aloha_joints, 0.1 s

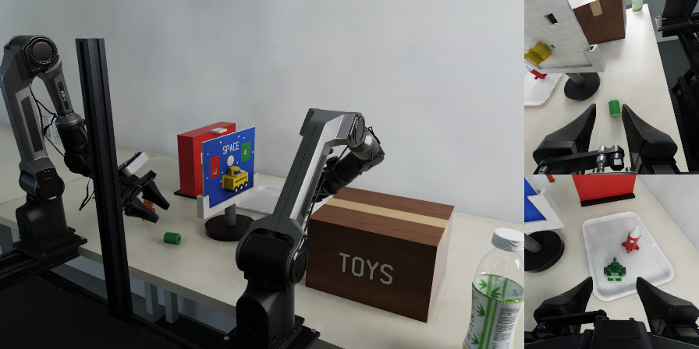R joints 3 140 -105 51 60 -102, 499 -123 61, 14 69 -71, 98 -20 0, 77. L joints -7 89 -4 67 -51 7, 167 118 84, 33 -76 -56, -94 -19 -30, 44. Camera -507 -614 491, 79 52 -31, 55 -84 0
[-0.127, 1.548, -0.069, 1.167, -0.883, 0.122, 0.44, 0.054, 2.447, -1.833, 0.887, 1.051, -1.782, 0.77]

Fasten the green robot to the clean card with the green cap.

[-0.138, 1.626, -0.085, 1.139, -0.835, 0.035, 0.45, 0.055, 2.453, -1.839, 0.883, 1.056, -1.779, 0.76]
